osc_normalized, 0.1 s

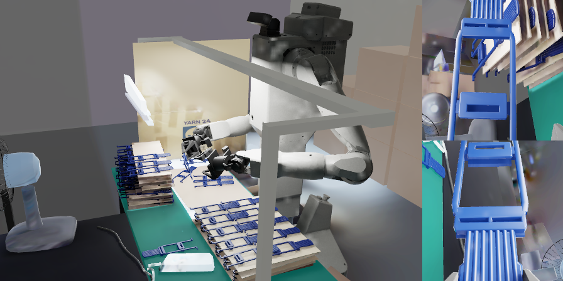R 472 -55 242, 61 77 -17, 40 -11 91, 38. L 453 109 261, 53 -80 -30, -40 8 -91, 75. Camera 950 1645 960, -31 -89 -34, -94 33 0

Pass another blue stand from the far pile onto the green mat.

[0.000, 0.000, 0.000, 0.000, 0.000, 0.000, 0.74, -0.001, -0.002, -0.001, 0.000, 0.000, 0.000, -0.71]
